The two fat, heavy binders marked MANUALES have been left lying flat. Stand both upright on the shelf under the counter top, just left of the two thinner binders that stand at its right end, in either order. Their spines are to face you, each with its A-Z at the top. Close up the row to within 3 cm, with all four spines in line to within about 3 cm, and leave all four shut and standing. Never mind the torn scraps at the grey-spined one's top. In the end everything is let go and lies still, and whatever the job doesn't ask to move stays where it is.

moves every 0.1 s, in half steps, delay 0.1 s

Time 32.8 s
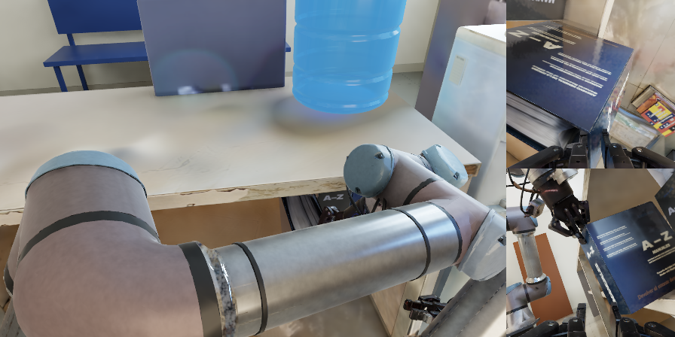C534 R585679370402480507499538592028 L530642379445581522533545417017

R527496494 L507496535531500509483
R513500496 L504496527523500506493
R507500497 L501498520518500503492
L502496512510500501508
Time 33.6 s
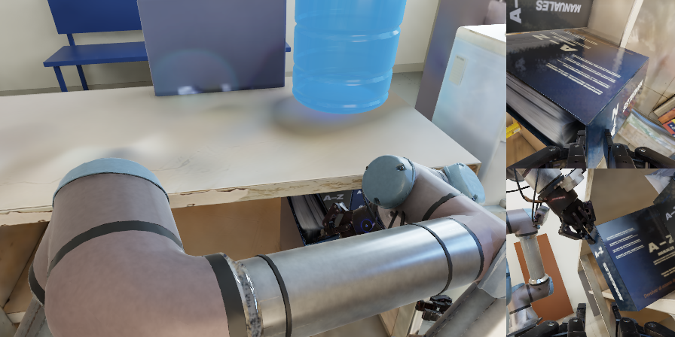C534 R590678369402480507499538592028 L532641384441573533531559425025

L542444460503516496508
L533454444503540492510
L520462430506562487508
L503488428507582481513
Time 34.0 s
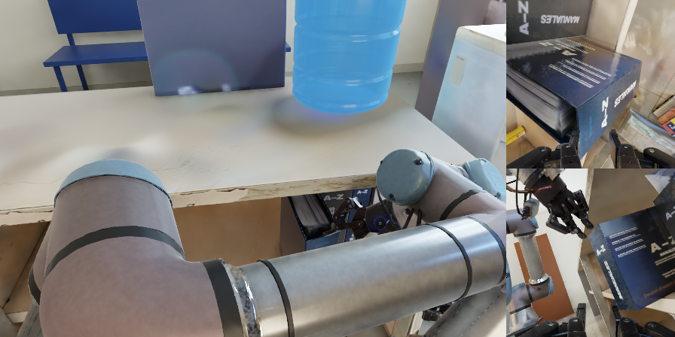C534 R590678369402480507499539592028 L537635379444574538526559424035

L489512428507596479513
L477536438506602477515
L469554449507604477513
L465568462507600477514
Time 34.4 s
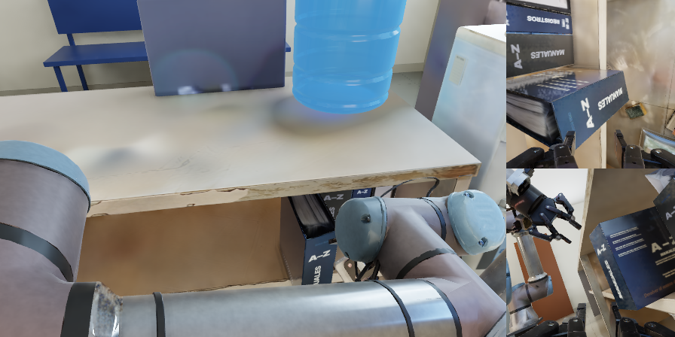C534 R590678369402480507499538592028 L538636371469577556502559419047

L464576472509596479511
L464584483513592480513
L467588489515588480511
L472594498519584483510
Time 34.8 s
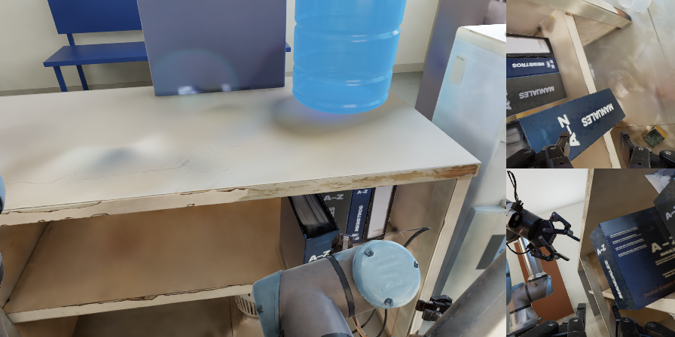C534 R590678369402480507499538592028 L534646367501577564475562426058

L477596505523580483508
L488606512528576488505
L497614520534572491500
L516624531543562496500
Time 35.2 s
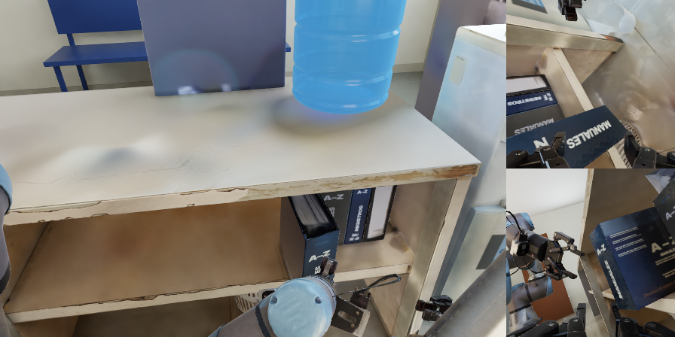C534 R590678369402480507499538592028 L533658368529570565457570443067

L532632541550552501500
L538618544550536503500
L540604542546524507500
L530572533534514505500
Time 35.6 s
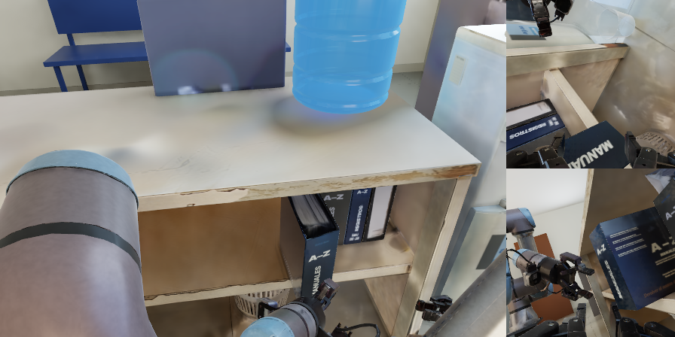C534 R590678369402480507499538592028 L537673372545558568447579468067

L517546521522506503500
L508526511512504502500
L503512507
L501504504
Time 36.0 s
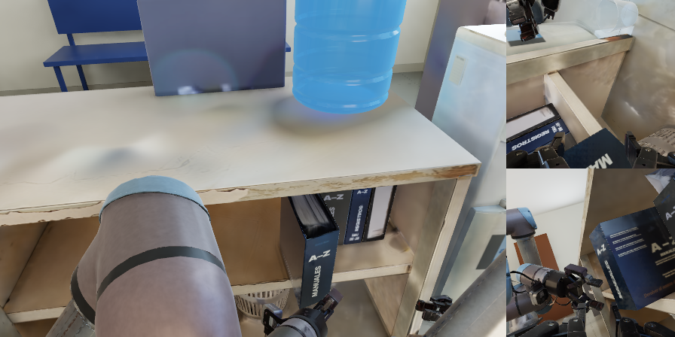C534 R590678369402480507499538592028 L539680375547551572445581479067

hold
hold
hold
hold
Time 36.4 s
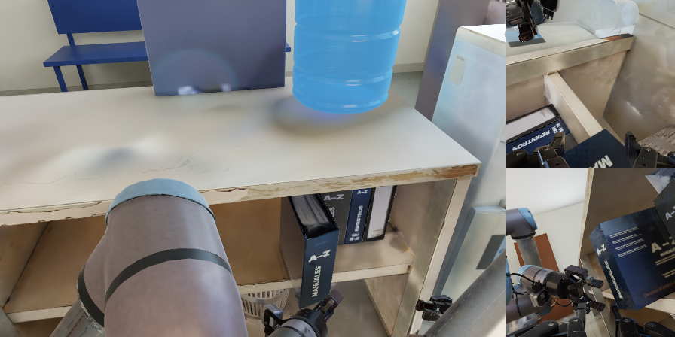C534 R590678369402480507499538592028 L540680375547550573445581480067

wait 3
L490500515
L479498529498498500500
L471498544498496498500
L465498556
L470498552
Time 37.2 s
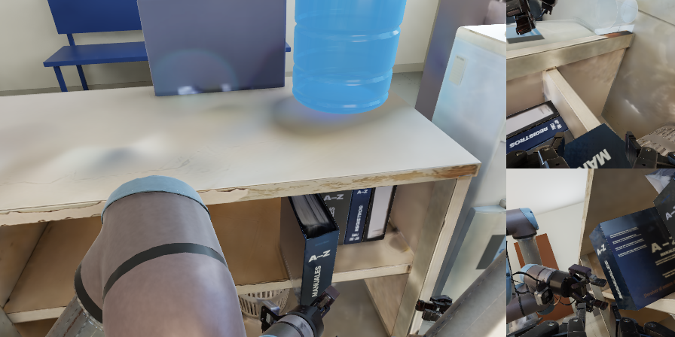C534 R590678369402480507499538592028 L537681378547551573445581479067

L477498545
L481500536
L485502530502502502500
L483502530502504502500
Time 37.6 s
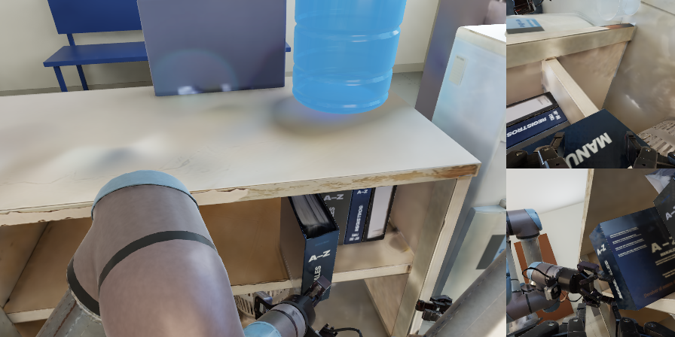C534 R590678369402480507499538592028 L534680384546550573446581478067

L483502534503506505500
L477502547503510505500
L471502558505514507500
L473502585505514507500
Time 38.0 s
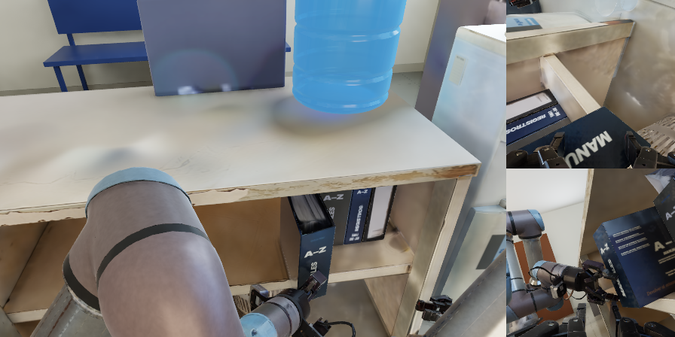C534 R590678369402480507499538592028 L532680388547550572444581481067

L476502606505514507500
L484502623503510505500
L490502634503506505500
L497502641502500502500
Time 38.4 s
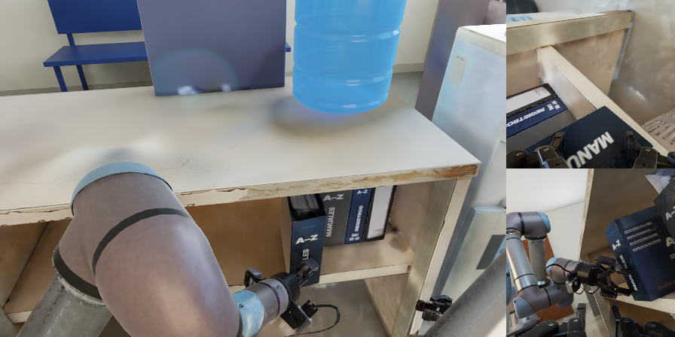C534 R590678369402480507499538592028 L530680399550550570441579485067

L503502646500498500500
L509502647498494498500
L510502649497490495500
L508502621497492495500
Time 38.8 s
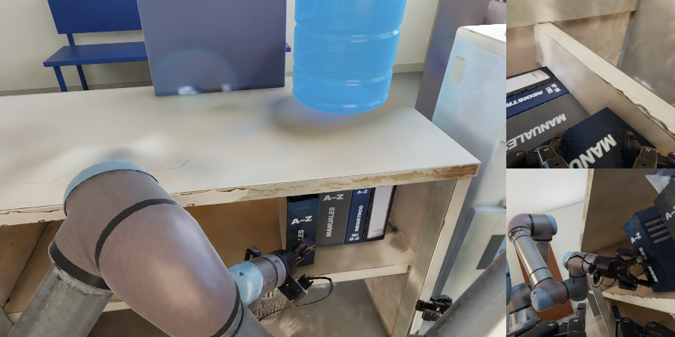C534 R590678369402480507499538592028 L530680417550550571441579485068

L504502594496492497500
L501502561
L501504535
L499504518
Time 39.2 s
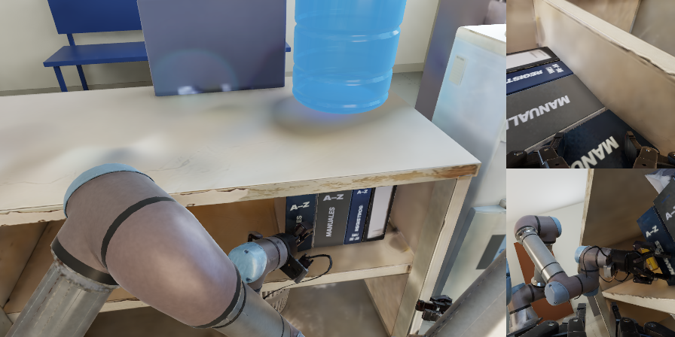C534 R590678369402480507499538592028 L531680429548550572443580482068

L499504508
L499504504
L500504502
L500504502
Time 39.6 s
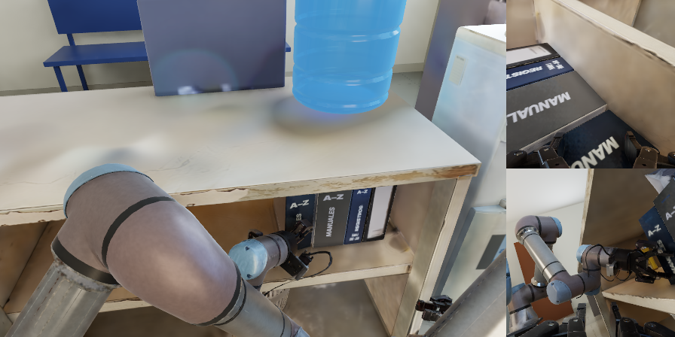C534 R590678369402480507499538592028 L531680430548551572443580481068

hold
L500502488
L502500474
L500498443
L501494413
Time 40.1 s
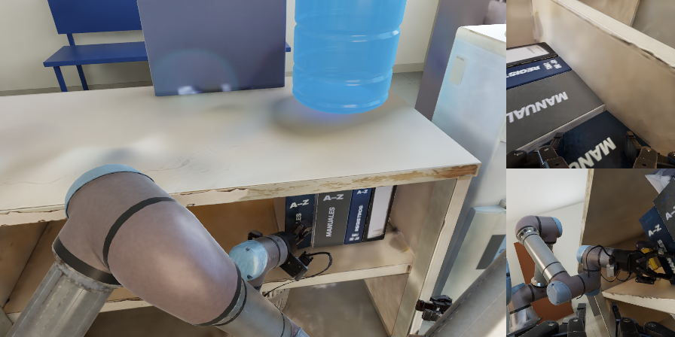C534 R590678369402480507499538592028 L531681430547551572443580481068

L490484377
L480478349
L475478353
L474478365
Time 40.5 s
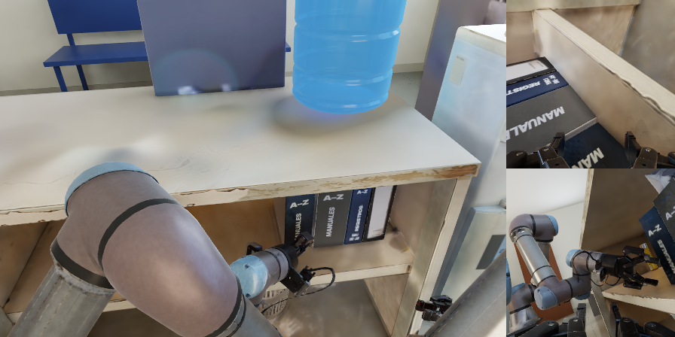C534 R590678369402480507499538592028 L530681417547551572443580481068

L480482402
L487486437
L493488465
L497490481
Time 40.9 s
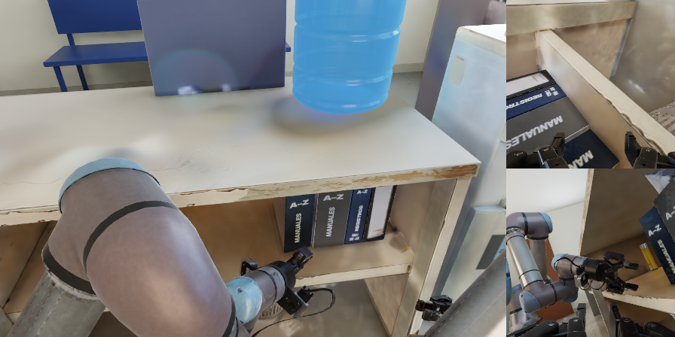C534 R590678369402480507499538592028 L527679404547551572443580481068

L499492490
L501492494
L503494496
L502496498
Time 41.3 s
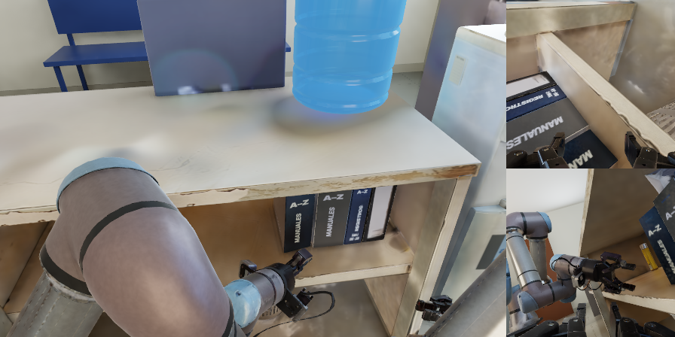C534 R590678369402480507499538592028 L526678403547551572443580481068

hold
hold
hold
hold
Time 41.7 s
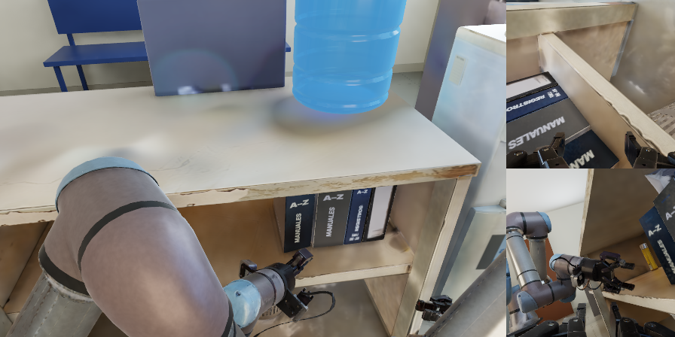C534 R590678369402480507499538592028 L527678402548551572443580481068

hold
hold
hold
hold
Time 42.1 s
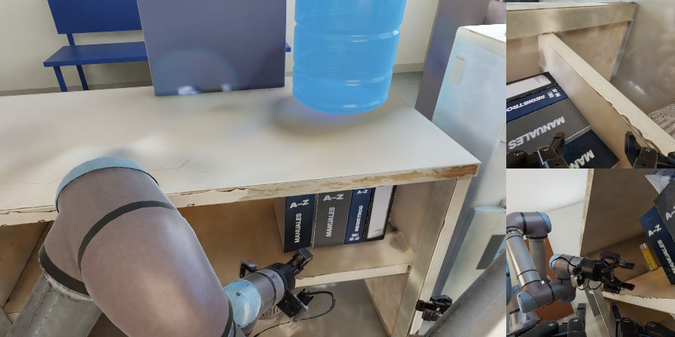C534 R590678369402480507499538592028 L527678402548551572443580481068

hold
hold
hold
hold
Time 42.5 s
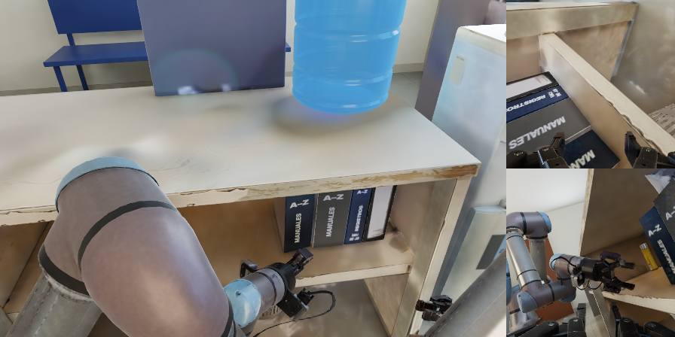C534 R590678369402480507499538592028 L527678402548551572443580481068

hold
hold
hold
hold
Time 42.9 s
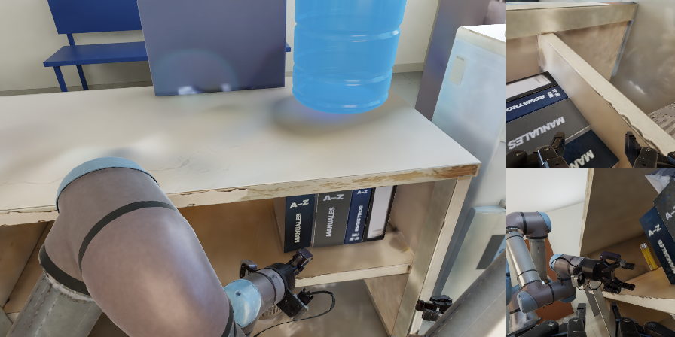C534 R590678369402480507499538592028 L527678402548551572443580481068

done
